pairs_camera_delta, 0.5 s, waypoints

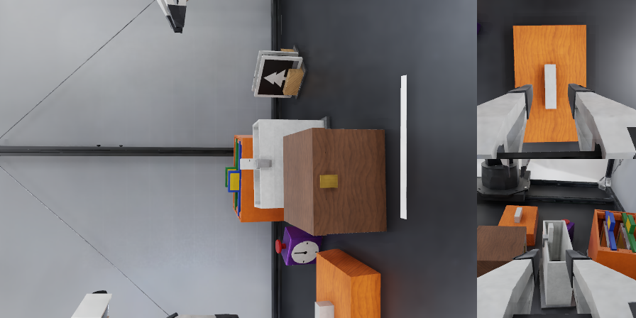R -83 -201 473, 7 100 4, -25 -2 97, 20. L -7 208 396, 89 -43 15, 18 2 -98, 27. Camera 227, -98 0 -17

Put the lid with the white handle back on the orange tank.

R: position x=+0 y=+0 z=+0 grip=+1 | L: position x=+53 y=+7 z=+9 rotation rx=-0.1 ry=+0.6 rz=+0.3 grip=+1
